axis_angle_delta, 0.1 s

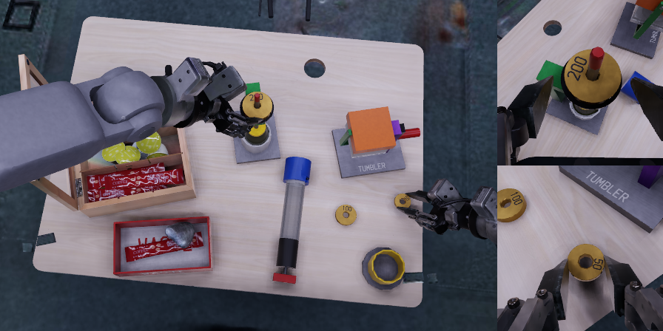R 459 -308 24, 30 56 -77, 88 -48 0, 34. L 567 29 220, 38 -55 -75, -82 -57 0, 69. Camera 169 -5 1165, 29 3 -96, 9 -100 0

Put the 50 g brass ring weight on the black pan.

right position: 0.2 0.5 2.9; rotation: 0.57 -0.82 0.10 0.5; gripper: 0.0
left position: -1.3 1.2 1.4; rotation: -0.49 -0.44 0.75 2.0; gripper: 7.0
